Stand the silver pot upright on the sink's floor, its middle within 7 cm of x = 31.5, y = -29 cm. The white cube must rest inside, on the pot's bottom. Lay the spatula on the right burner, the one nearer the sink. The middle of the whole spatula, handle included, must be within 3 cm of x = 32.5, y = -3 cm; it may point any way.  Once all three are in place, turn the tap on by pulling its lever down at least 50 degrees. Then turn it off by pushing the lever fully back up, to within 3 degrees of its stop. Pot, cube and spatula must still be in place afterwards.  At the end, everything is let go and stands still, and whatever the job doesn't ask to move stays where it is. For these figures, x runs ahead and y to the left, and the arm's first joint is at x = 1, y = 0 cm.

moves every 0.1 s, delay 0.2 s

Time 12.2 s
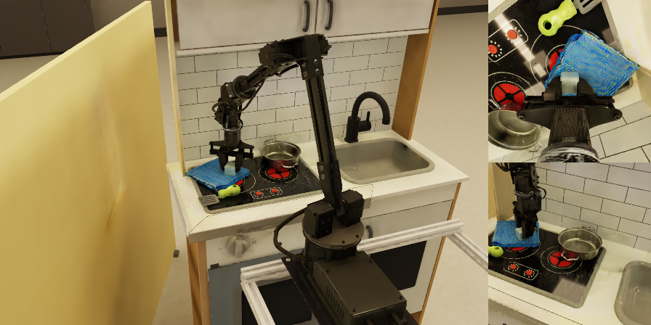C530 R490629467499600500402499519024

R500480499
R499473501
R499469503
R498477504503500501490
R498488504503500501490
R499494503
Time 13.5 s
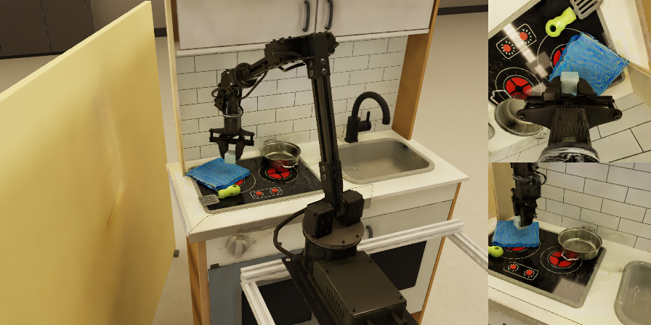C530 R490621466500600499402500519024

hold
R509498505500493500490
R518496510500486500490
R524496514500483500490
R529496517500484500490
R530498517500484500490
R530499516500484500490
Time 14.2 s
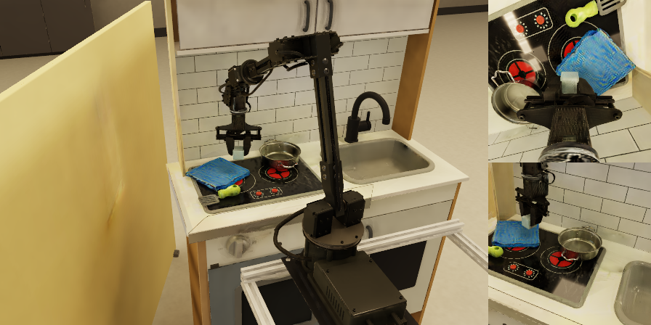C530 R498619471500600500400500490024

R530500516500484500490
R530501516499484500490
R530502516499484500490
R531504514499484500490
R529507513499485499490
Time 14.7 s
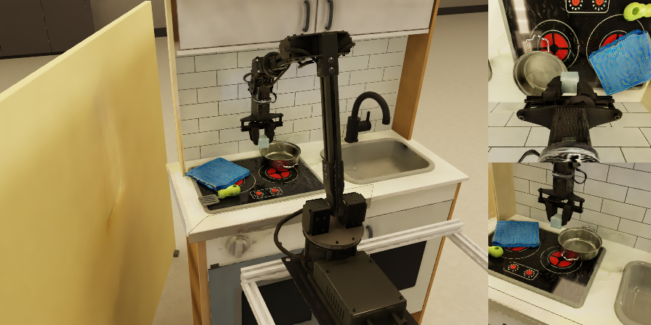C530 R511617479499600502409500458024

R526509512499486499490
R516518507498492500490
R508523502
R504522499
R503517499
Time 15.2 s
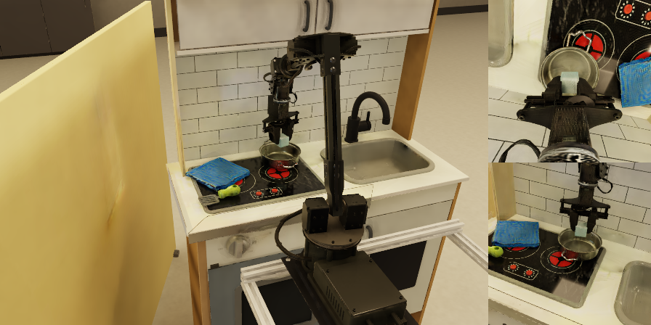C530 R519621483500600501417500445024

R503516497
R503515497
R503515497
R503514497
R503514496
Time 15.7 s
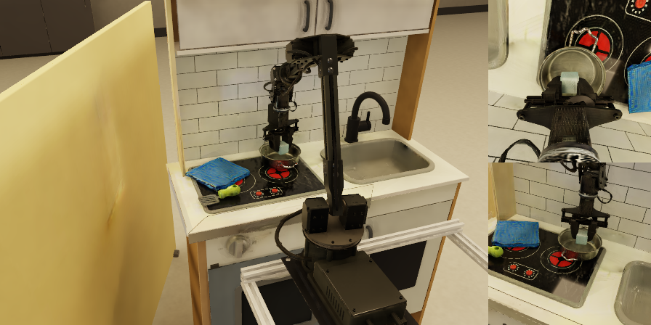C530 R519626484500600502417501445024

R503514497
R503512497
R503509497499499500514
R502507497499499499511
R502506496498499499508
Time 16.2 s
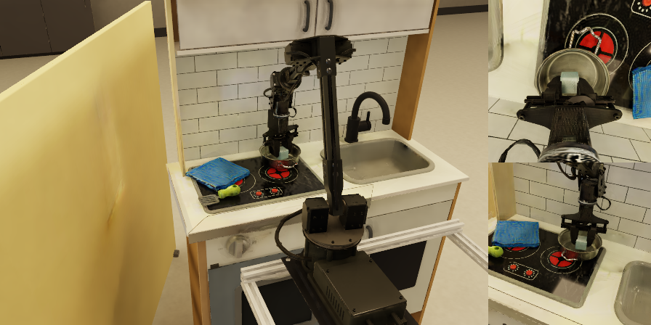C530 R519629484500600502417501444025

R502506496
R502505497
R502504498
R501502498
R501502498
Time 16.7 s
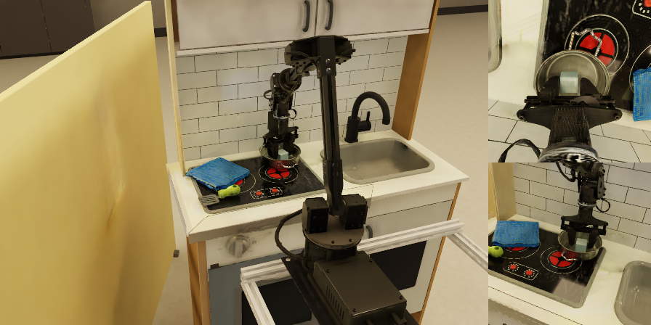C530 R519630483500600501417500444033

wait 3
R500491500
R500482500
R493473498503500498500
R486467495505500496500
R481476492507500495493
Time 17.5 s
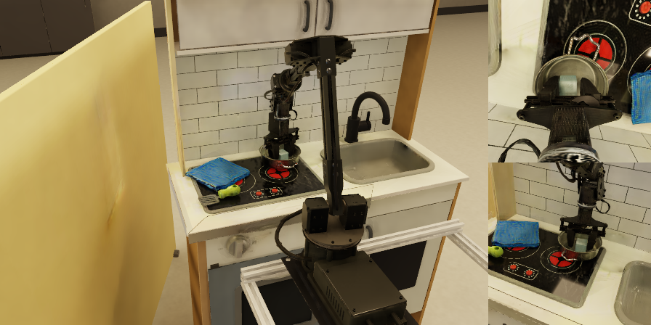C530 R519628482501600499417500444033

R477488490506499495493
R480495489504498495500
R483495493504498496500
R486495494503499496500
R489495496503499497500
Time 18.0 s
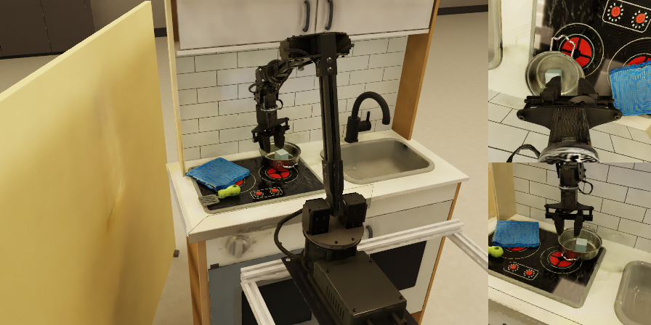C530 R512622477511599505417511445027

R491498497503499498500
R493500498504499497500
R493501498504500497500
R492502497504500497500
R494500498503499498500
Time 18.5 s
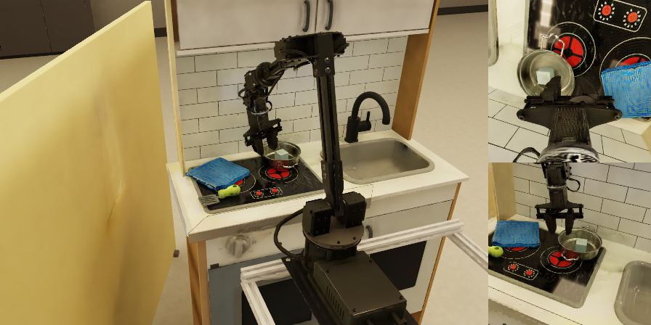C530 R509623476515599508418517446027

R496499499
R498498501
R498497501
R498497500
R498497500
R498498501
hold
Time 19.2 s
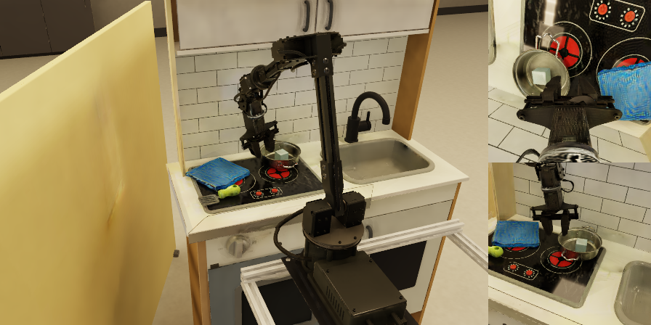C530 R508624475517598509419519445027

R499498501
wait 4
R501508501
R503516502
R505521501
R506525499497501499500
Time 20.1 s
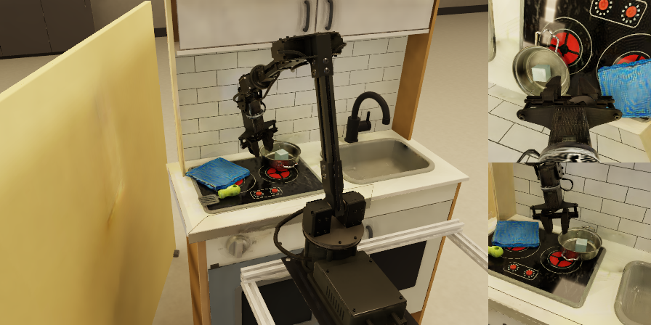C530 R507624476516598514419521445027

R506518498497501498473
R504509498498501499473
R503505498499501500487
R502505498498500500495
R502505498498500499495
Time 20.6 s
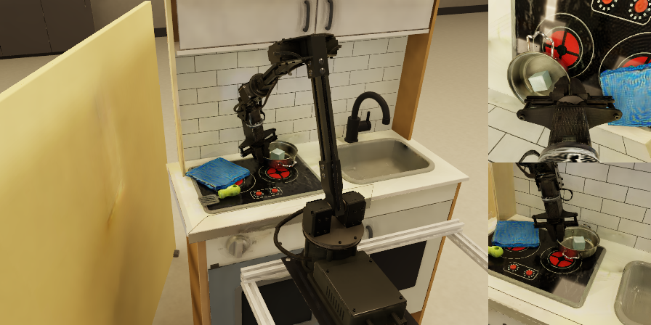C530 R507629477516598513419521446006

R503505497498501499495
R502494498
R502484499
R500476501
R500472501
R498478504502500502495
R497486506503500503495
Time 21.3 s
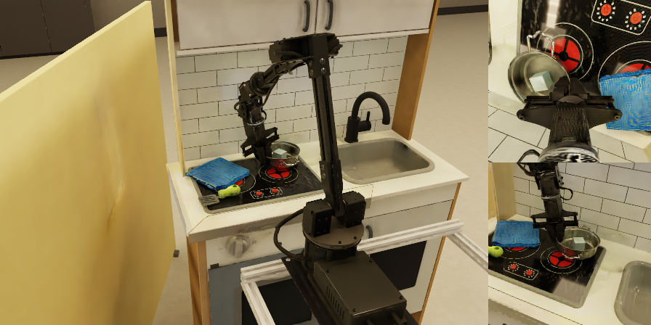C530 R509626474520598508420521444006

R498492504
R499492503
R499492503
R498493503
R499494503
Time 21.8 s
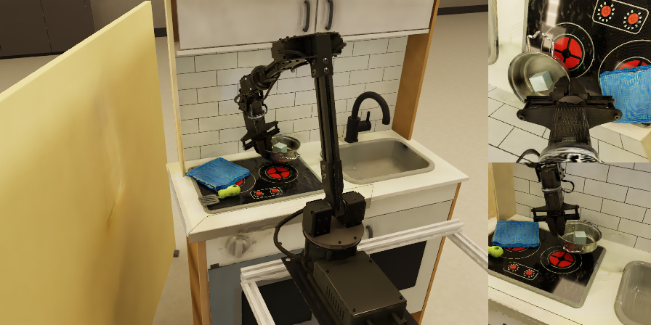C530 R509623475518598510420520444006

R499497501
R499498501
hold
hold
hold
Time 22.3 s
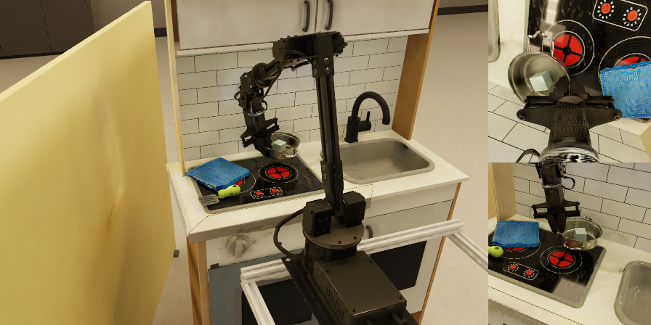C530 R508622476517598511419520445006

hold
R512500502500505500495
R524500505500510500495
R534500507500514499495
R538500507500516499495
R533500506501514500495
R534502507500514500495
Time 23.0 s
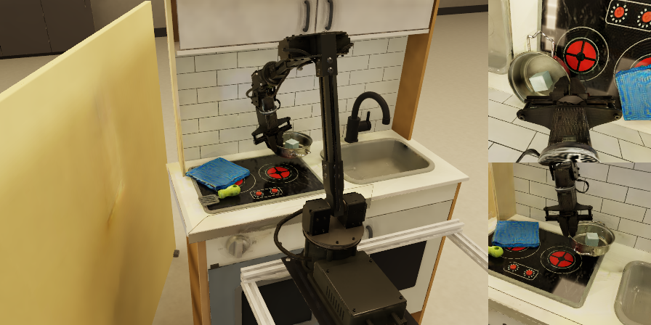C530 R521622478519598508411520458006

R536503508500515500495
R533504506500514500495
R533508505499515499495
R535511505499516500495
R532510505499513500495
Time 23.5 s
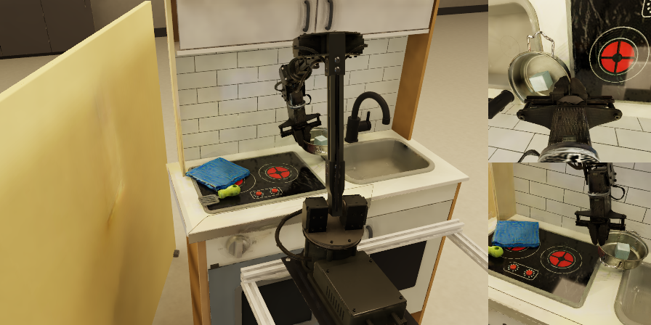C530 R535621482520598506405521478006

R533511505499514500495
R535512505499516500495
R532512504499514500495
R532514503499515500495
R533516504499516500495
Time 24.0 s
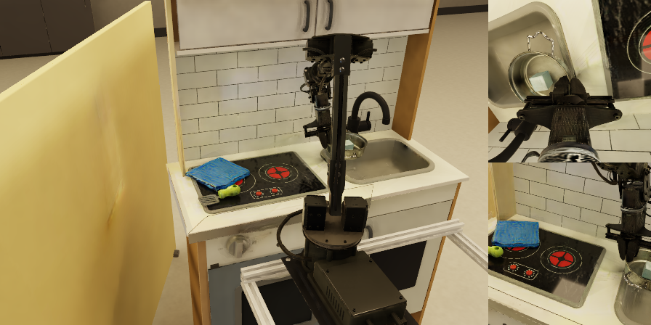C530 R551625485521598501402521499006

R529515504498513500495
R526522503498509500495
R524528504499505500495
R520528502
R515526502
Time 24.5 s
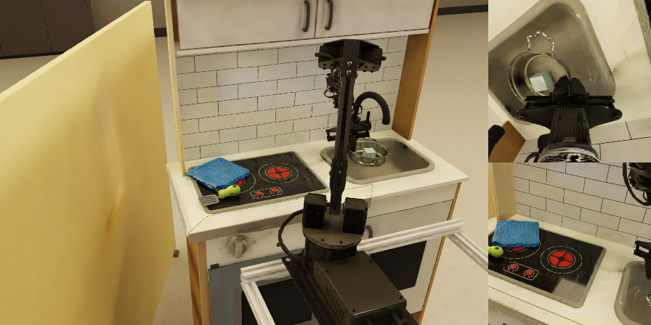C530 R565633487520598495404520517006

R510524502
R507522502
R506519500
R504516500
R503514500
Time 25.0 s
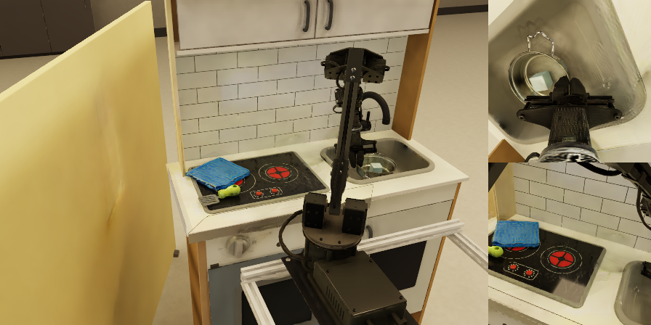C530 R569642488519598495404520519006

R502513499
R501512499
R502512499
R502512499
R502510499
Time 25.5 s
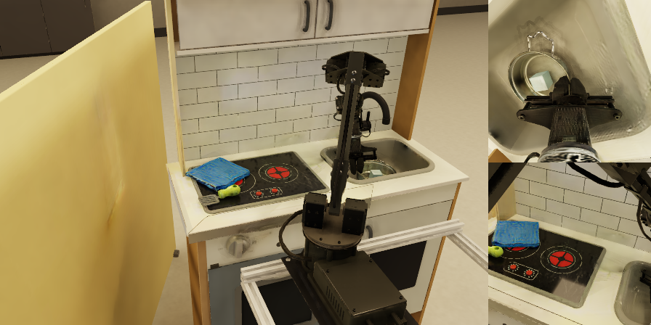C530 R569646489519598495404519519006

R501509498499499499519
R501509497499499499519
R501508497498500499513
R500506497
R501507497
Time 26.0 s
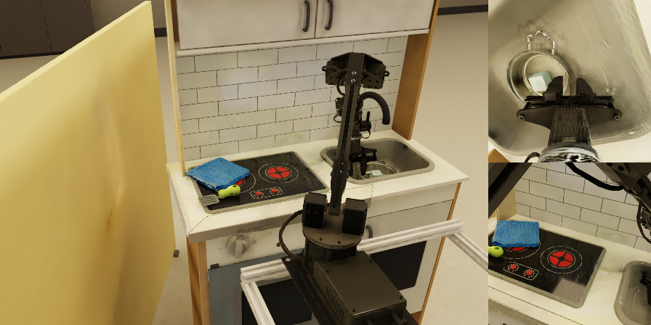C530 R569646489519598497404520519023

R500505498
R500502498
hold
hold
hold
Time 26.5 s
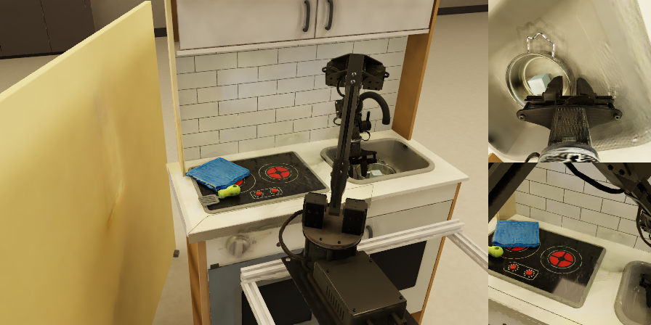C530 R570648489520598495404521518023

hold
R498489500
R497477501
R491462499502503501523
R485448496503507502523
R476446491504511503512
R468451487504513503500
R464467484503510503500
R463482484503508503500
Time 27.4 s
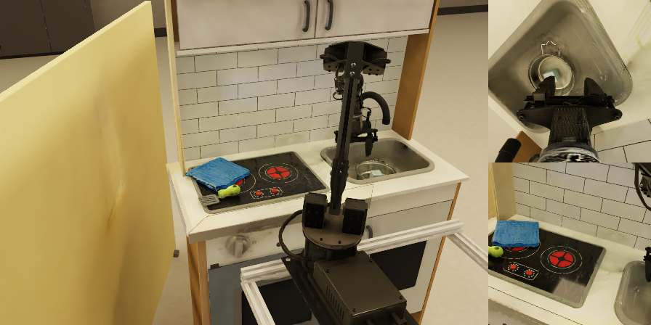C530 R564627485518598495408519534045

R463490482502508503500
R462493483502507503500
R462494483502507503500
R462495482502507504500
R475497489502503503500
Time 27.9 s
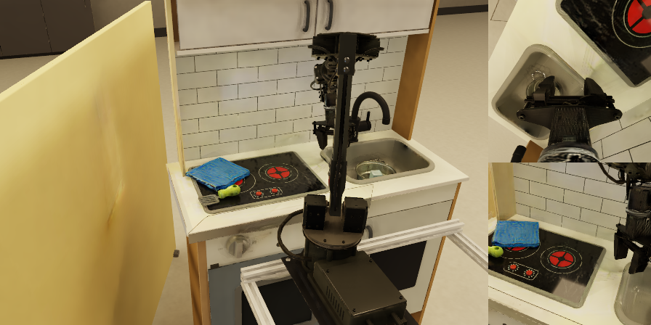C530 R546622475514599493415515551045

R475497489502503502500
R469496485502507503500
R463496482502507503500
R475496489502503502500
R475497488501502503500
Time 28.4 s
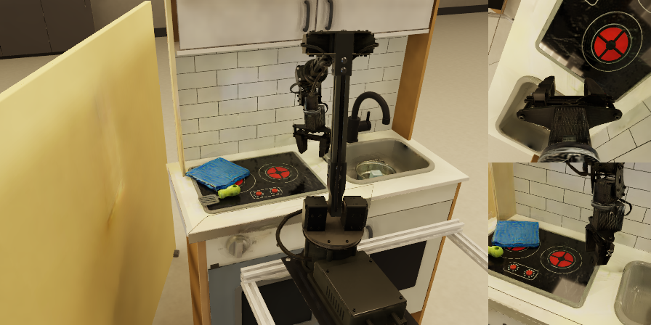C530 R534621469511599494421513561045

R469498484502507503500
R463497481502507503500
R474496488501503503500
R475496488501503503500
R469498483502507503500
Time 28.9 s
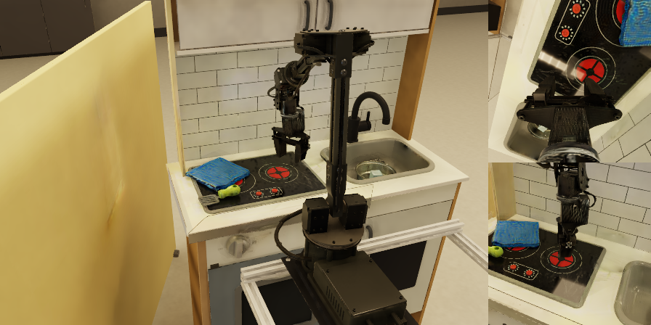C530 R521620463509600495426510567045

R463497480502506503500
R475497487501503503500
R475497487501503503500
R470498483501507503500
R464498479501506503500
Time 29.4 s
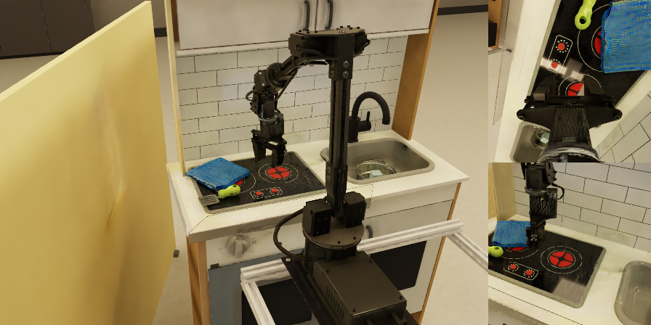C530 R509620456506600496437507578045

R475498486501502503500
R477498486501502503500
R475498485501506503500
R475498485501504503500
R479498486500503502500
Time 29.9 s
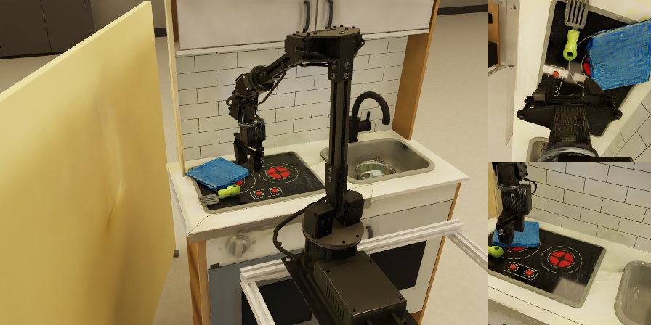C530 R498620450503600498445504583045

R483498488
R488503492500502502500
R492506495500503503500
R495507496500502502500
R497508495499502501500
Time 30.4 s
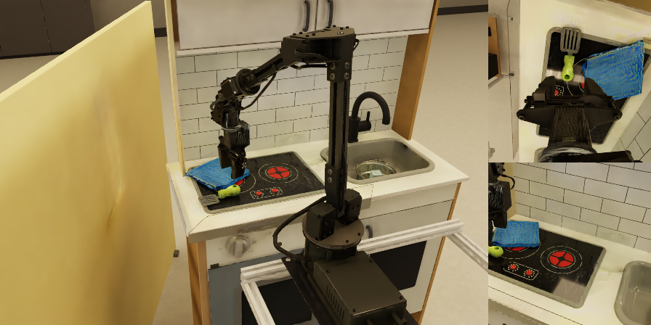C530 R491620447500600500449500586045

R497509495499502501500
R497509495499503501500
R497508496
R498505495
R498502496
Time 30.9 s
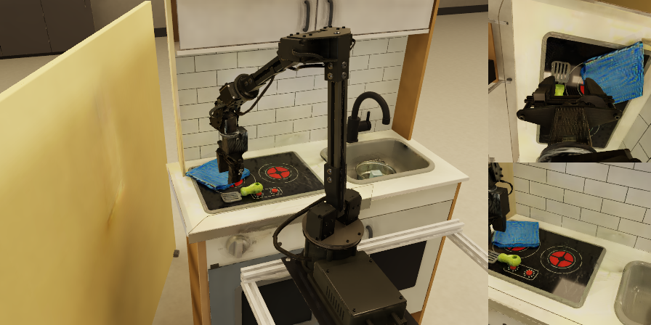C530 R490623446500600501452499588045

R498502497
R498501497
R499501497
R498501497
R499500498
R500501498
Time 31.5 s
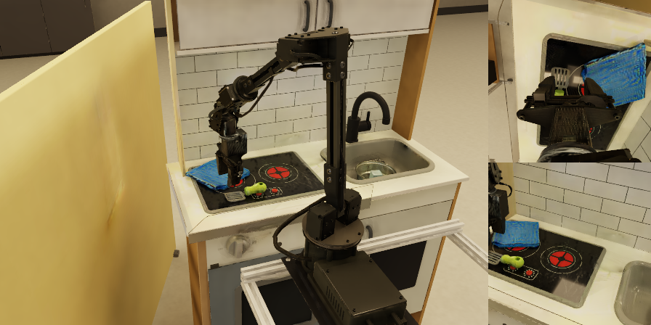C530 R490624446500600500452499588045

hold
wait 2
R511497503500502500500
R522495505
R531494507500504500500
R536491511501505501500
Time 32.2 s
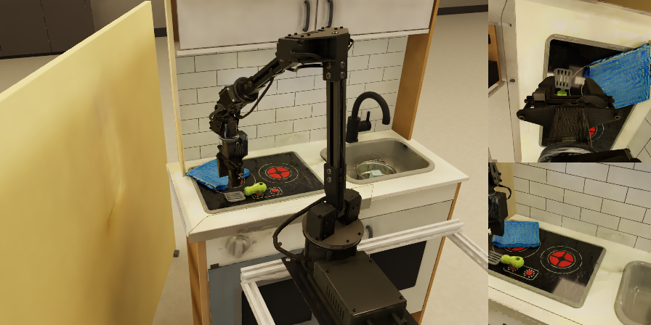C530 R493624445501600499453502588045

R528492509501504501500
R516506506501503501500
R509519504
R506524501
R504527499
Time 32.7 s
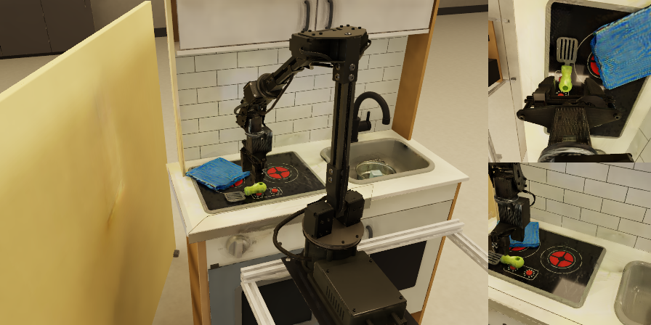C530 R503625449498600502457498590045

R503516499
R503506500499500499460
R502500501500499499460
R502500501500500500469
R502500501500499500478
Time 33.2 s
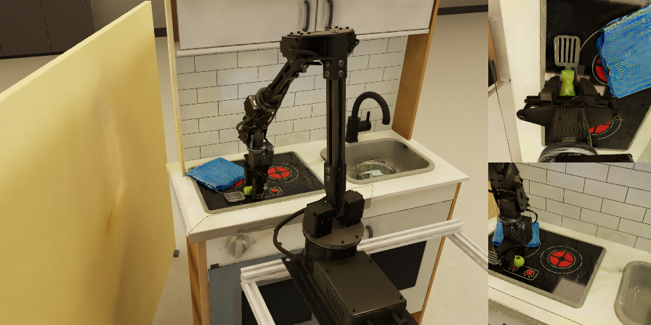C530 R503632448499600500458499591023

R502500500500499499478
R502500501500500500478
R501490500
R501480500
R499474502
R499471503
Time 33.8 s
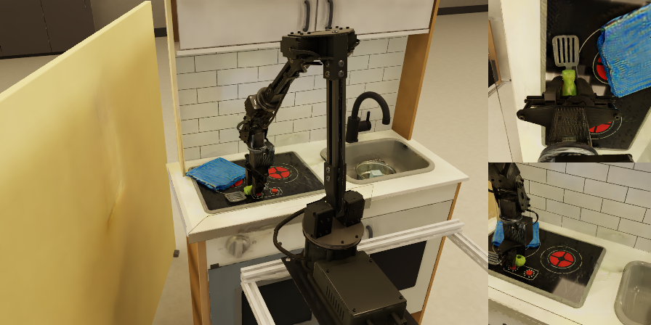C530 R504630447500600498458502591023

R498480505503499501490
R498490505
R499495504
R499495503
R498495503
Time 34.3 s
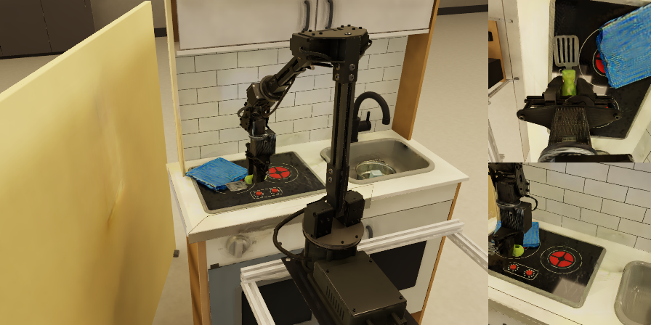C530 R504624447500600498458501591023

R498495503
R499497502
R499498501
hold
hold
hold
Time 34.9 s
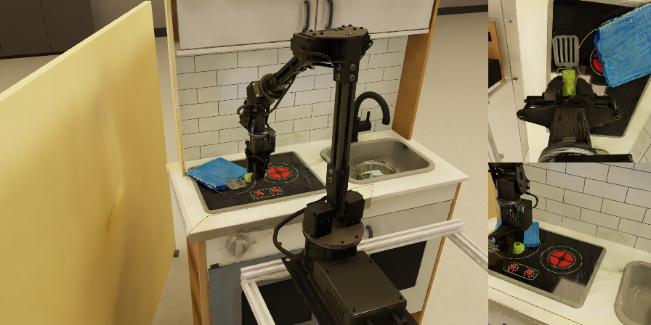C530 R504623448499600499458500591023

hold
R507501508
R514501516
R522503523
R526505527
R524506524498503499490
R524506523498503499490
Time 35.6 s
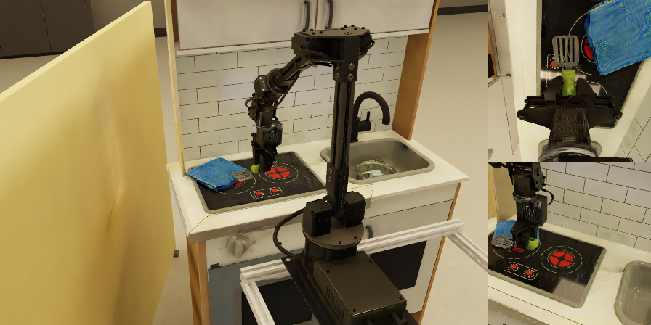C530 R510622457498600502456497590023

R524506524
R524507524
R516507513
R512510509
R510513510
